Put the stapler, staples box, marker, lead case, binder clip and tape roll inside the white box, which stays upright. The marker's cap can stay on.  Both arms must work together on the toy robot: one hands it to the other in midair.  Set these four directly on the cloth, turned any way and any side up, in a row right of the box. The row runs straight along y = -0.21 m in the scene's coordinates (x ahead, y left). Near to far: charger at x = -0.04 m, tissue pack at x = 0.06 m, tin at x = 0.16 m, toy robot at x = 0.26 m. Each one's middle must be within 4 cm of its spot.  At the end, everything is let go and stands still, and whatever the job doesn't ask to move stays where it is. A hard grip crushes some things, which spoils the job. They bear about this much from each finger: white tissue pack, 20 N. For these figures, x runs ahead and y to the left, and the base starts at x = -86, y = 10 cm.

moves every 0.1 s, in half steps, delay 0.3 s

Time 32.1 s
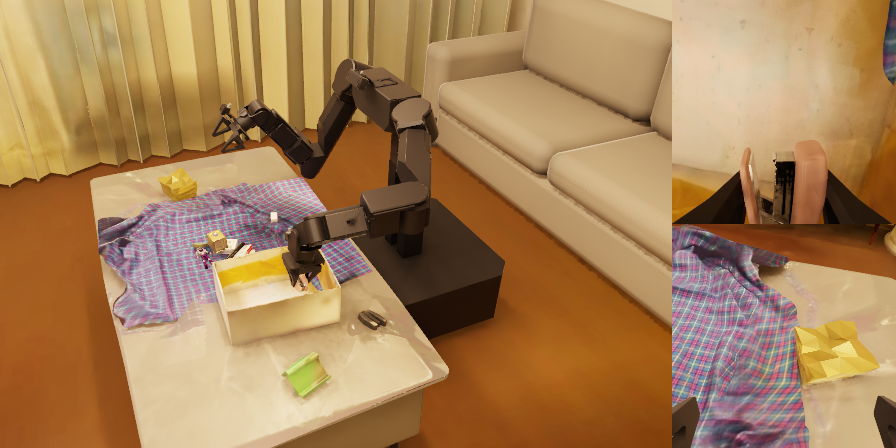C534 R400739726421554471457485589099e474775775 L476775581486599507588509546040e550705585

L505556502502496496500
L507548503
L508538502
L504528502
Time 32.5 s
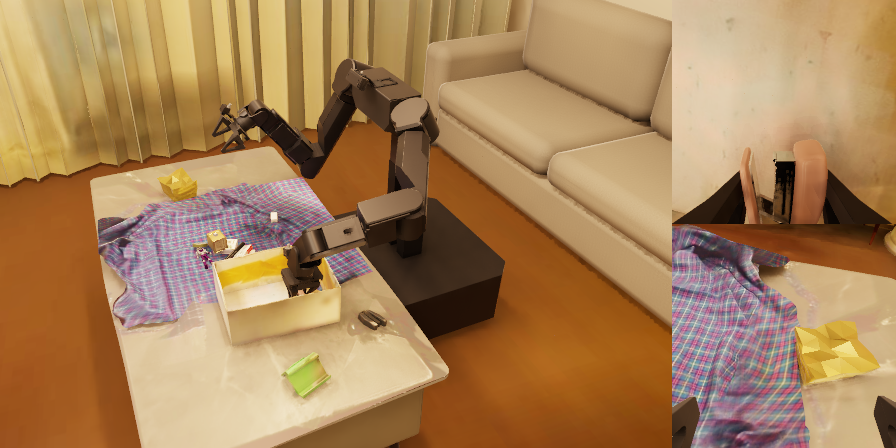C534 R400739726421554471457485589099e473775775 L475788582483598508587511548040e548710586

L503524503
L505522502500500496514
L505520502500500496514
L505520502500500496509
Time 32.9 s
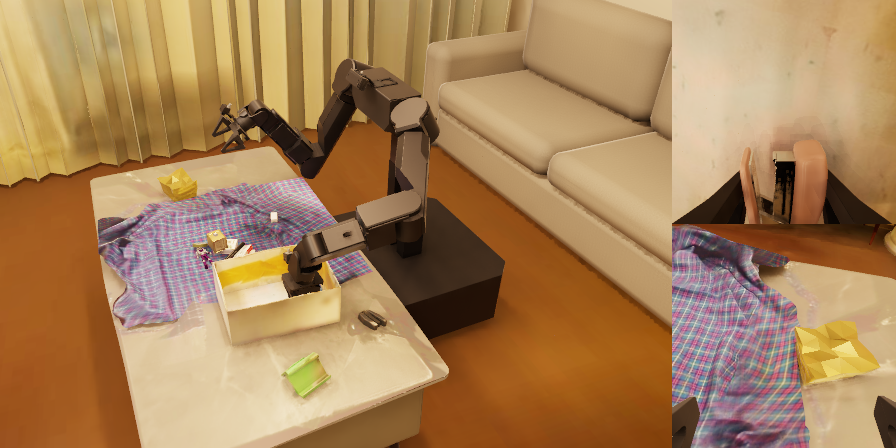C534 R400739726421554471457485589099e473775775 L475791582483598508587511549040e548712586

L505520502
L505516502
L504510502
L503492499
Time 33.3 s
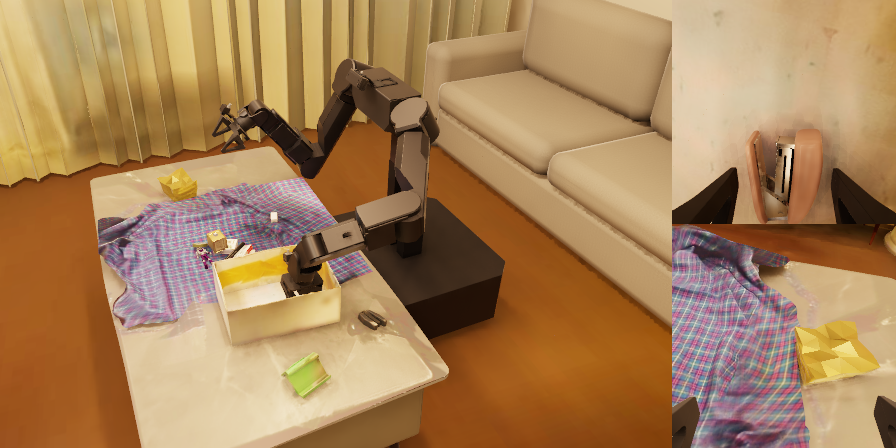C534 R400739726421554471457485589099e473775775 L475792582484598508587510549053e547712586

L502474501
L497430501
L495390498
L492362488497502507500
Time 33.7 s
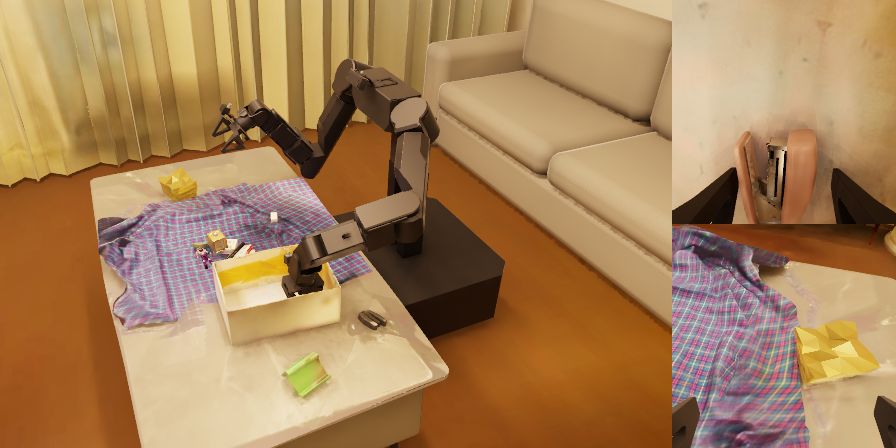C534 R400739726421554471457485589099e473775775 L476793582486599508587508549053e547712586

L499362488498502505500
L502386492e516428494
L502408492e512434499
L506440496
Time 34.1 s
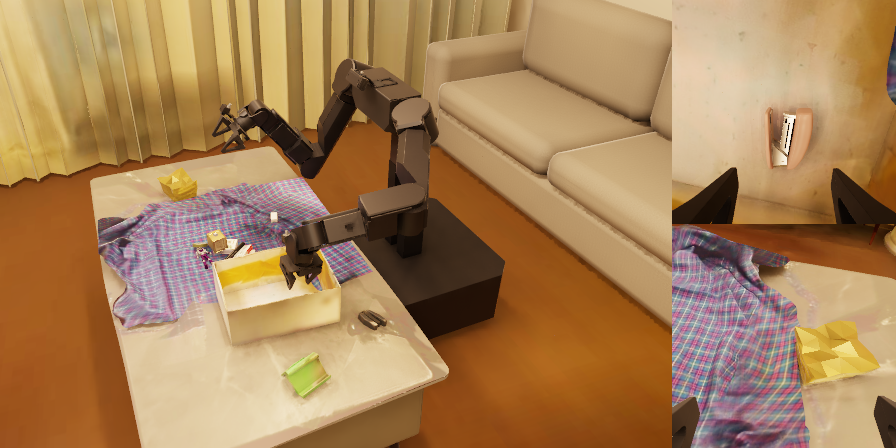C534 R400739726421554471457485589099e473775775 L475773583487599510587507549053e549704585

L506462496
L506480501
L505486498
L504490500
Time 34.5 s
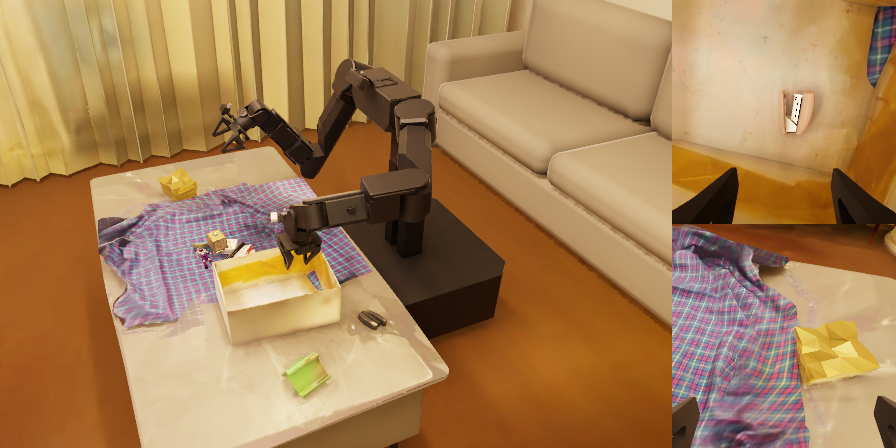C534 R400739726421554471457485589099e473775775 L475757582486599509587508549053e550693585

L504490500
L503490499
L503490499
L503494499
hold
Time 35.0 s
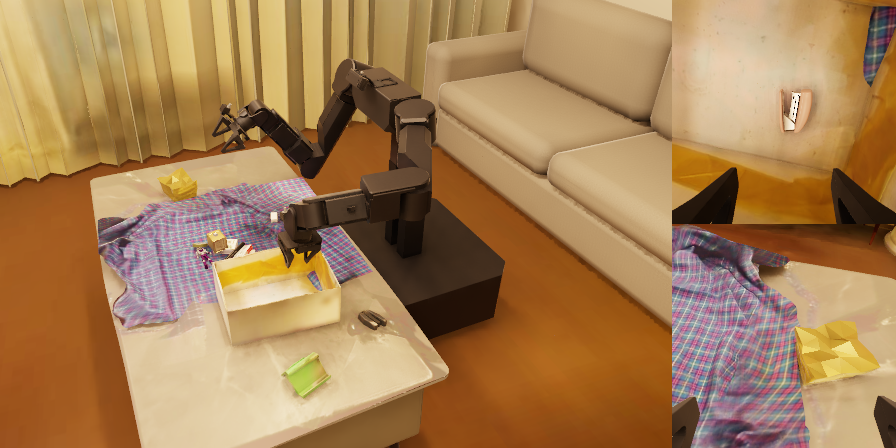C534 R400739726421554471457485589099e473775775 L475756582486599509587508549053e550693585

hold
hold
hold
hold
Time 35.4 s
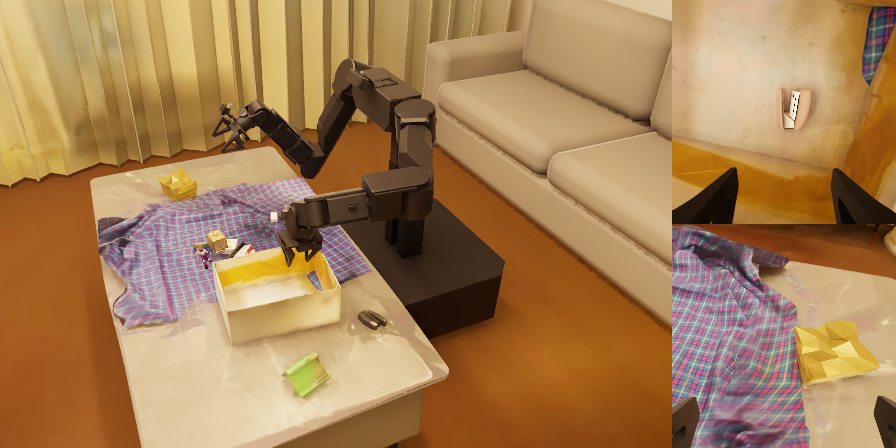C534 R400739726421554471457485589099e473775775 L476755582485599509587509549053e551692584

R502500492500496500500e496500500
R506492468501488503500e485492504
R514482436502474505500e468482507
R526474409507460508500e451468515
R537478400512454508500e440456521
R553490390515448505500e434448525
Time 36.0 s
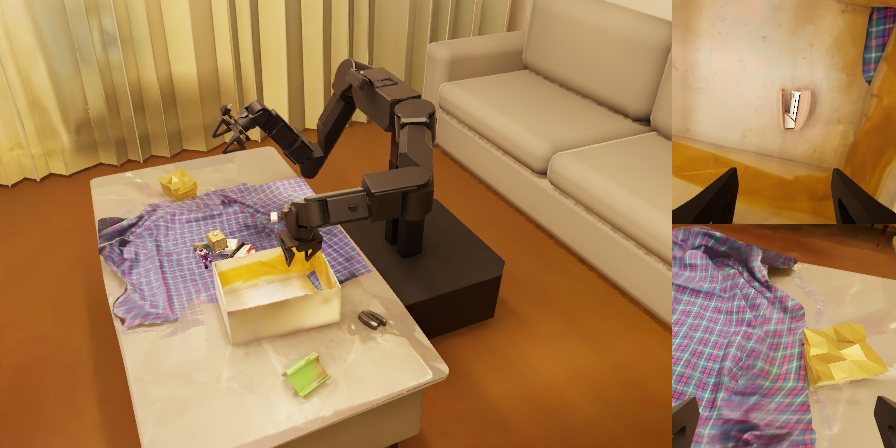C534 R401738722423554466451485586099e472774776 L476755582485599509587509549053e551692584

R565508391520446500500e431440526
R577528403523444497500e433434527
R584548422529444494500e436428530
R584570446534450489500e440426530
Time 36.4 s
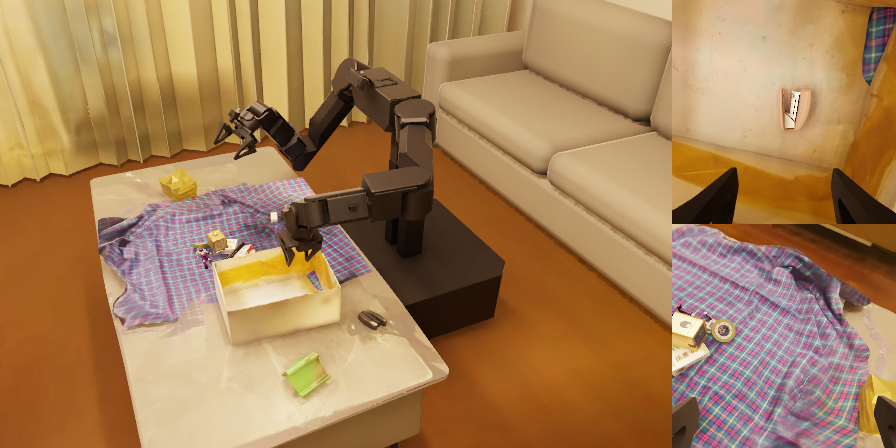C534 R412734700438554443425479563099e461765779 L476755582485599509587509549053e551692584

R579580472535456485500e445424530
R574592497539462483500e454426529
R562594519539470483500e461430528
R550588534536476479500e469436525
